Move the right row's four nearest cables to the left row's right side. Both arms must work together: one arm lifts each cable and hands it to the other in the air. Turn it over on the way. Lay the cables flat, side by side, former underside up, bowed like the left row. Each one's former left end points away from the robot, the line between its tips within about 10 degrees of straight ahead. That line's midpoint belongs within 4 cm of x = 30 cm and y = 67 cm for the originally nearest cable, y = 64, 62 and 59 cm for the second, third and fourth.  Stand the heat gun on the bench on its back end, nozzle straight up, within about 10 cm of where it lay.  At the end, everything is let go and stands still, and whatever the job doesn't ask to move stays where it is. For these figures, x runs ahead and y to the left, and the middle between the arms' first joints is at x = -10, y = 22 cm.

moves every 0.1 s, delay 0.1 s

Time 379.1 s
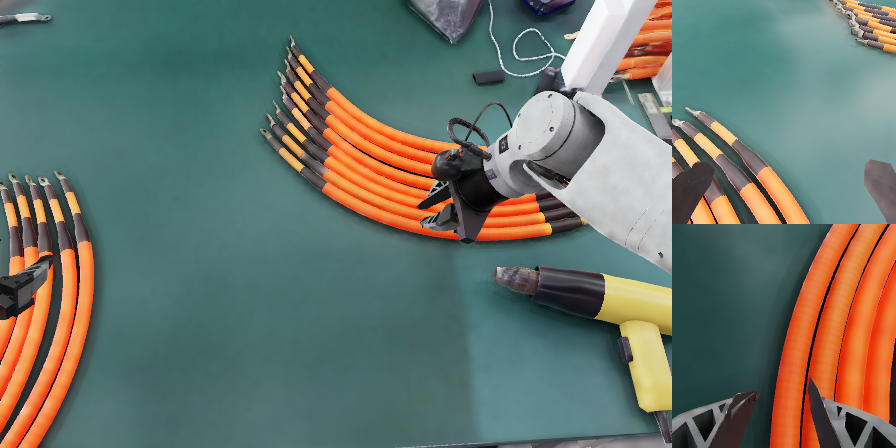C560 R529688362450586511512494599032e594608286 L402662335525557578595500469083e396614205

R534500512501510498500e478411527
R539499514501512498500e479416524
R543498517502513497500e481420522
R548498519502514497500e483424519
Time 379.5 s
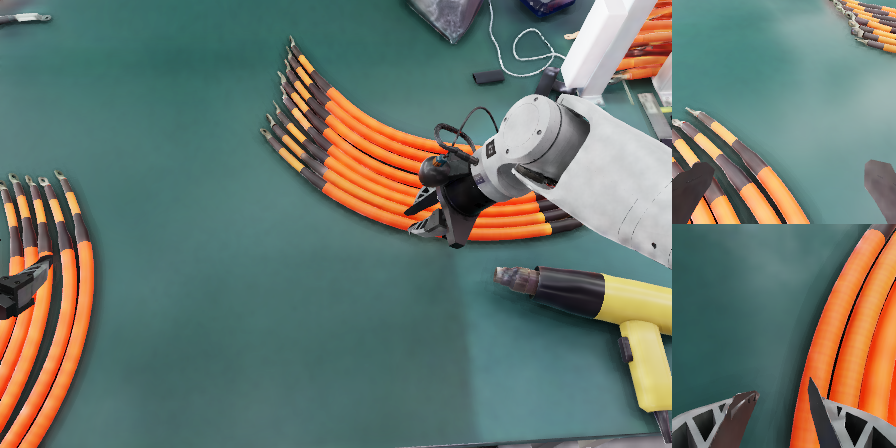C560 R525689360448585508507495600032e592604288 L402662335525557578595500469083e396614205

R551497521502515496500e485428517
R555496523503516496500e487433515
R557495525503516496500e489437513
R558495527503517496500e491441511
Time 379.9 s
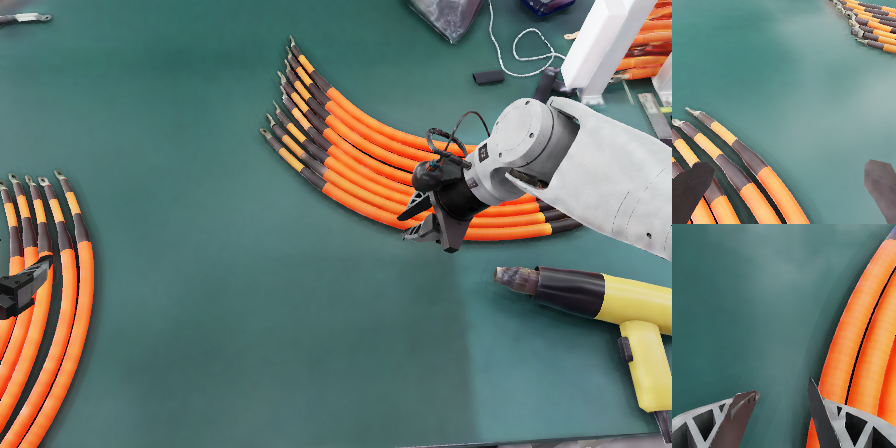C560 R523690358447585506505497600032e590599290 L402662335525557578595500469083e396614205

R559494528504517496500e492446509
R560493529504517495500e494451507
R559493530504517495500e496455505
R558492530504517496500e498460503
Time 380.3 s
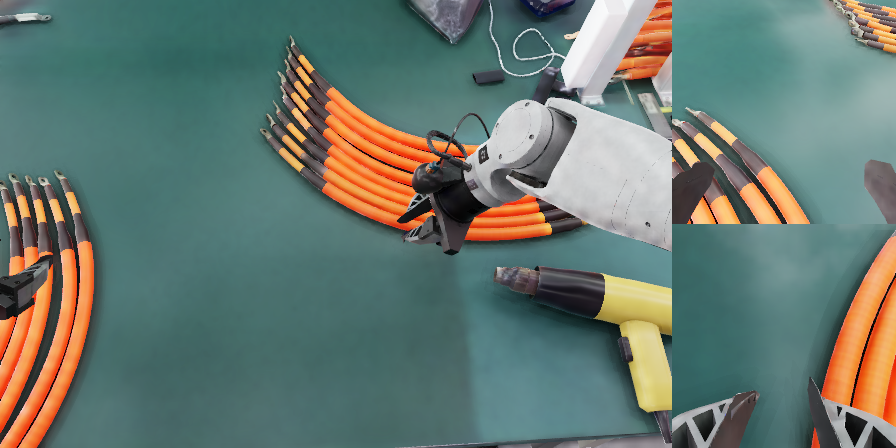C560 R523690357448585505505497600032e588594292 L402662335525557578595500469083e396614205

R556492529504517496500
R553492528504516496500
R543494522503514498500e500474501
R534496517503512499500e497476502
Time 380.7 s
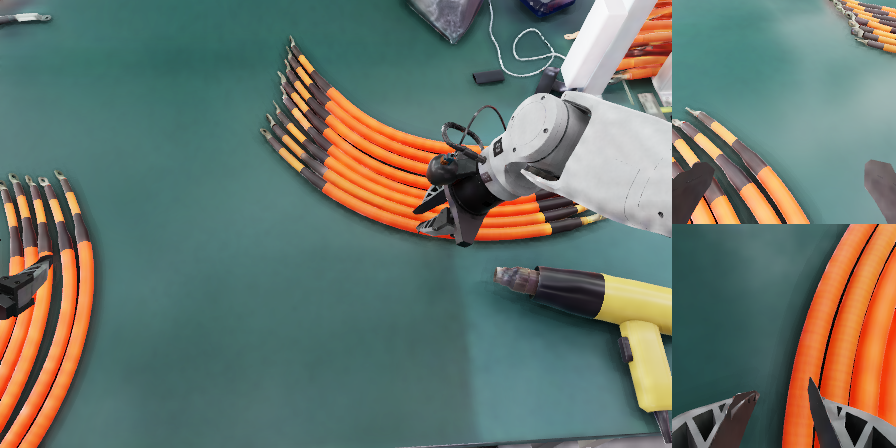C560 R528689361450586509510496599032e588591292 L402662335525557578595500469083e396614205

R537496519503512498500
R538495519503512498500
R537494519503512499500
R536494519503512499500
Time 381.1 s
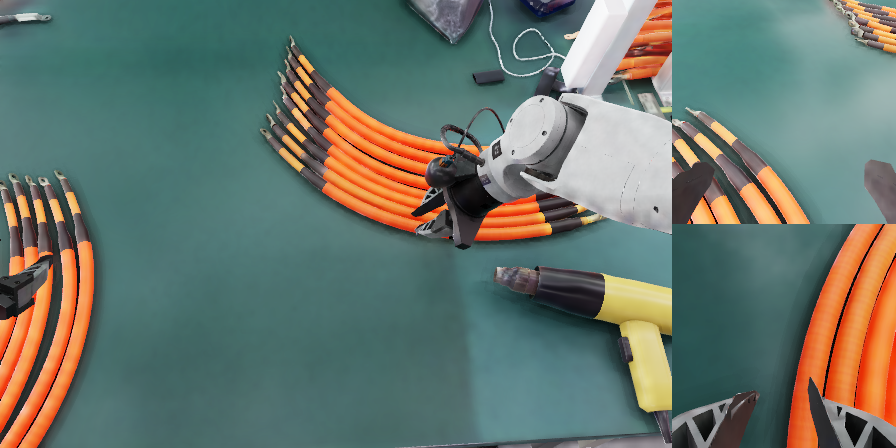C560 R528690360450586509509495599032e587588293 L402662335525557578595500469083e396614205

R537495519503513498500
R529500510500510498500
R520504502498506499500
R515505501499504499500
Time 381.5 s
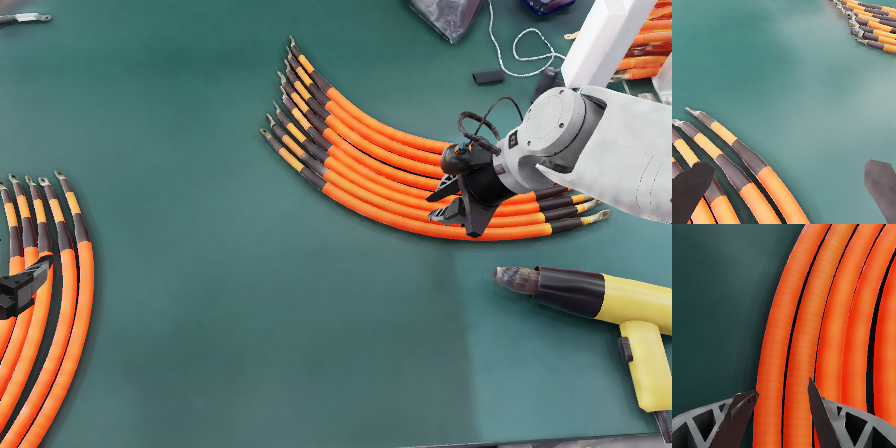C560 R535688365452586515517493598032e588586292 L402662335525557578595500469083e396614205

R509503501
R505501500
R502501500
R502501500
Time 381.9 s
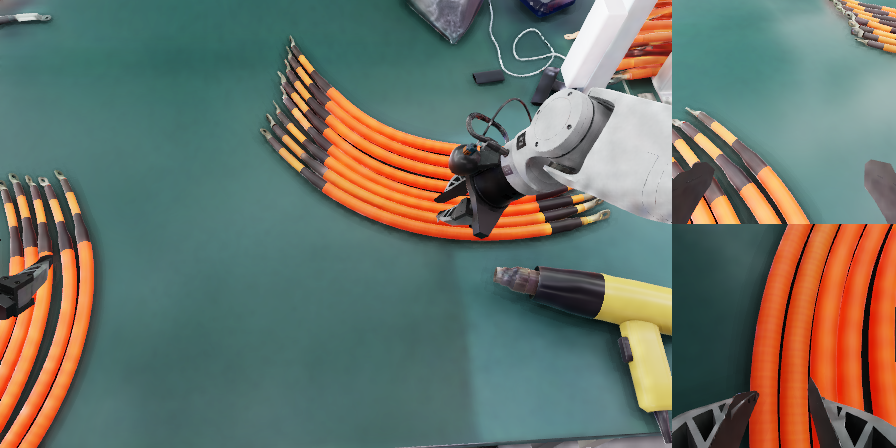C560 R537688365452586516519493598032e588586292 L402662335525557578595500469083e396614205

hold
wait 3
R498505495
R496510490
R496514490
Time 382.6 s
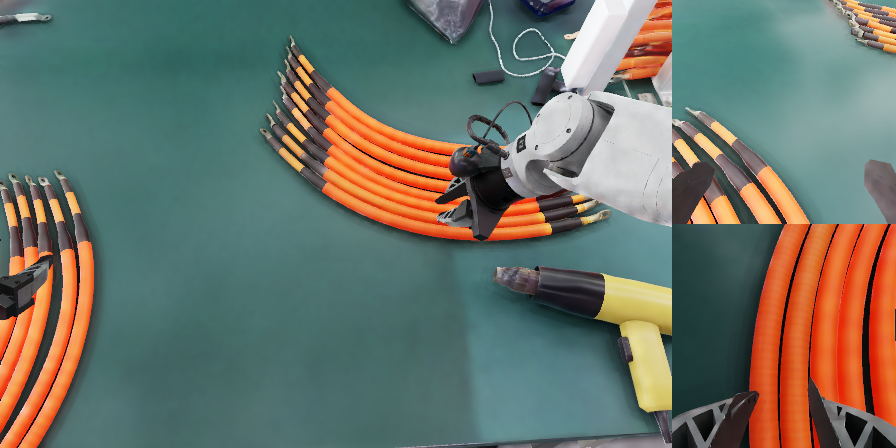C560 R537689365452586517520492598032e588586292 L402662335525557578595500469083e396614205

R499515495
R499516499
R498516500
R498512499
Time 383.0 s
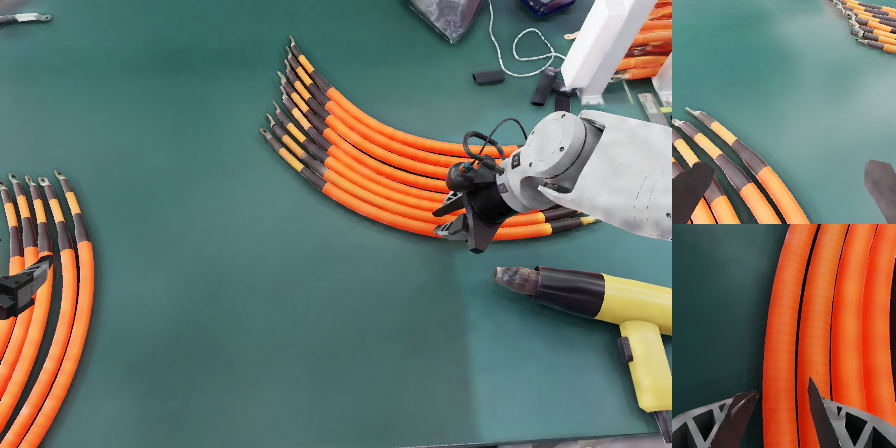C560 R537695363453587516520493598032e588589292 L402662335525557578595500469083e396614205

R498508499
R497504496
R497503493
R498502491
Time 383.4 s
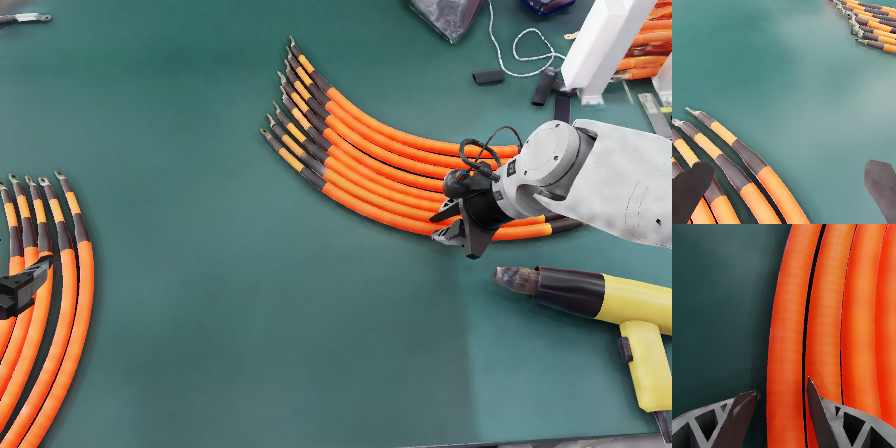C560 R536698362452586516520493598030e587591293 L402662335525557578595500469083e396614205

R499501492
R499502494
R499502495
R499502496
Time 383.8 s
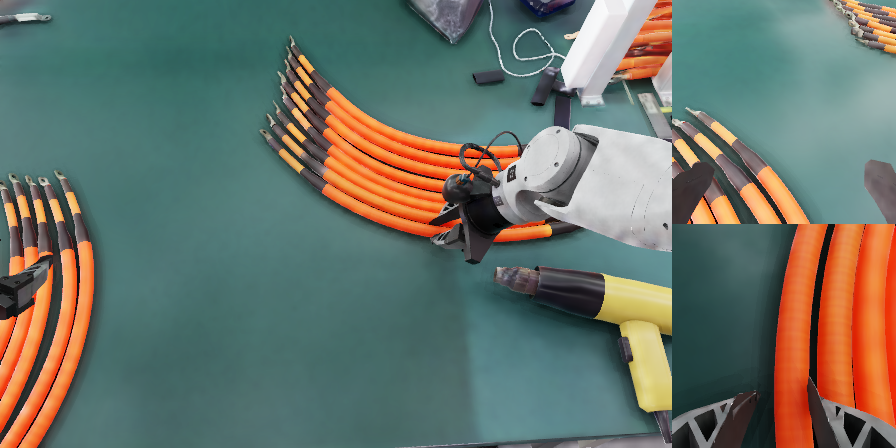C560 R536698361452586517520492598031e588590292 L402662335525557578595500469083e396614205

R499502496
R499503496
R499503496
R499502496
R499502496
